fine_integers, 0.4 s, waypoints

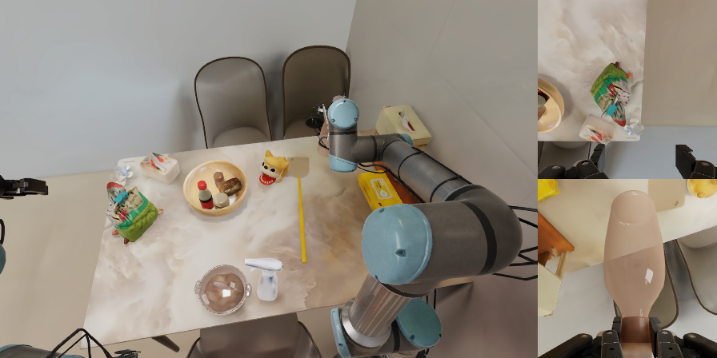R 665 -392 353, 74 -28 -61, 38 92 5, 31. L 378 477 452, 52 -1 -85, 0 100 -1, 73. Camera -121 -24 1020, 62 -10 -78, -16 -99 0
66472,-39171,35275,4624,21832,-1595,3072,37796,47716,45164,10,25925,-81,7322

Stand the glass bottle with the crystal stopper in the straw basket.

71221,-18278,33008,-730,21816,1159,10,37810,47708,45159,24,25927,-86,7313
